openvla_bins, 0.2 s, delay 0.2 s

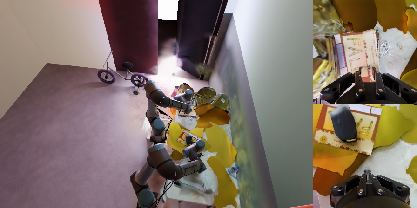R 350 513 1618, -5 60 80, 95 28 -15, 8. L 308 66 1898, -5 58 81, -17 80 -58, 39. Camera 1626, 0 -59 -81

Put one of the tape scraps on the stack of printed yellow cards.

128 128 128 128 128 128 0 118 159 113 129 105 93 74
